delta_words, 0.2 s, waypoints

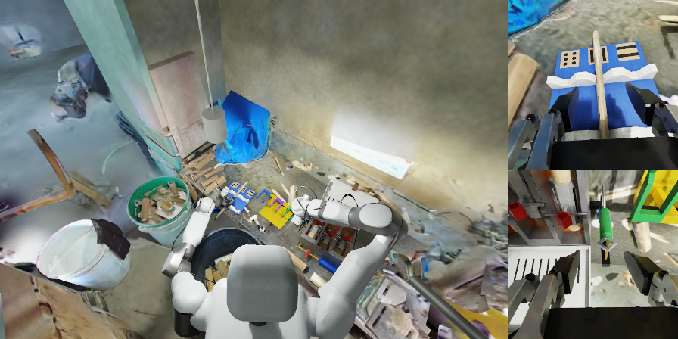R 327 1086 645, 32 83 46, -81 0 58, 56. L -150 1240 864, 38 65 66, 84 7 -55, 57. Camera 1335, 1 74 67, 100 -1 0

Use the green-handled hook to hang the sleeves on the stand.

R left 13 down 60 away 2 ccw 1 open 4 L close 1
